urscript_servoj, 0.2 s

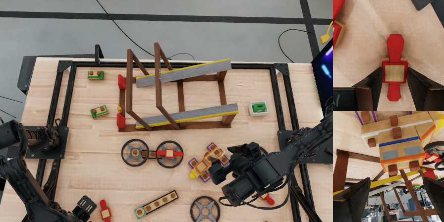R joints 34 92 63 -58 42 -87, -61 -159 148, 52 41 -75, -51 85 11, 68. L joints -63 107 61 -43 0 -26, -277 320 21, 0 0 -100, -80 60 0, 30. Camera -289 24 1029, 40 0 -92, 2 -100 1
servoj([0.5949, 1.6033, 1.1046, -1.0044, 0.7345, -1.5187]) # right
rq_move(37) # right
servoj([-1.1010, 1.8641, 1.0620, -0.7545, -0.0018, -0.4499]) # left
rq_move(158) # left

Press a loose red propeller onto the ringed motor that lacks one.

servoj([0.5485, 1.5353, 1.1680, -1.1088, 0.6583, -1.4053]) # right
rq_move(43) # right
servoj([-1.0886, 1.8144, 1.0955, -0.8362, -0.0016, -0.4234]) # left
rq_move(216) # left
